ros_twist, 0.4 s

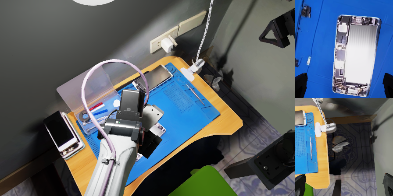R 280 -360 305, 48 -2 -88, 0 -100 2, 90. L 293 59 80, 18 -24 -95, -94 -33 -9, 90. Camera 130 129 707, 36 -23 -90, -53 -85 0

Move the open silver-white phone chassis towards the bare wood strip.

right_twist: {linear: {x: 0.000, y: 0.000, z: 0.000}, angular: {x: 0.00, y: 0.00, z: 0.00}}
right_gripper: {position: 0.090}
left_twist: {linear: {x: -0.001, y: -0.013, z: -0.027}, angular: {x: 0.03, y: 0.04, z: -0.06}}
left_gripper: {position: 0.090}
